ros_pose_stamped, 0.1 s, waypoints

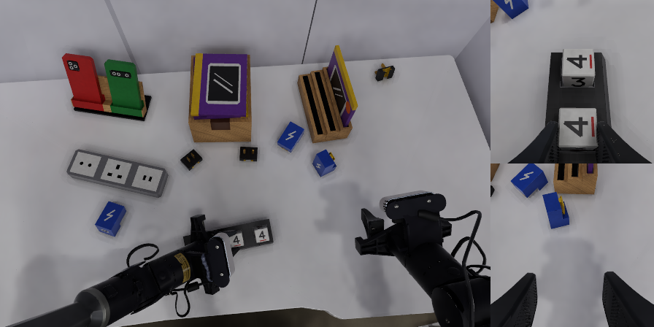R 247 -275 166, 69 9 -72, 12 -99 -1, 47. L 241 -17 40, 40 -66 -64, -89 -12 -43, 25. Camera 100 -34 799, 37 -3 -93, -7 -100 0
right_pose: {position: {x: 0.2466, y: -0.2748, z: 0.1661}, orientation: {x: -0.925, y: -0.054, z: -0.375, w: 0.028}}
right_gripper: {position: 0.0467}
left_pose: {position: {x: 0.2410, y: -0.0167, z: 0.0401}, orientation: {x: 0.624, y: -0.656, z: 0.415, w: 0.092}}
left_gripper: {position: 0.0253}

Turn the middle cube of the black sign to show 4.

right_pose: {position: {x: 0.2459, y: -0.2746, z: 0.1657}, orientation: {x: -0.925, y: -0.053, z: -0.376, w: 0.026}}
right_gripper: {position: 0.0478}
left_pose: {position: {x: 0.2391, y: -0.0145, z: 0.0421}, orientation: {x: 0.626, y: -0.653, z: 0.416, w: 0.095}}
left_gripper: {position: 0.0476}
